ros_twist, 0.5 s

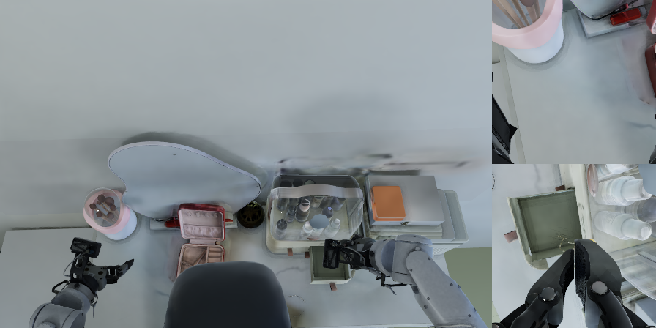R 334 -298 252, 32 39 -86, 95 -17 28, 0. L 353 347 202, 78 -21 -59, -25 -97 1, 121. Camera 76 -31 1299, 45 -1 -89, -3 -100 0

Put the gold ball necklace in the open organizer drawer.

right_twist: {linear: {x: 0.001, y: -0.005, z: -0.118}, angular: {x: -0.26, y: 0.03, z: 0.13}}
right_gripper: {position: 0.000}
left_twist: {linear: {x: 0.000, y: 0.000, z: 0.000}, angular: {x: 0.00, y: 0.00, z: 0.00}}
left_gripper: {position: 0.121}
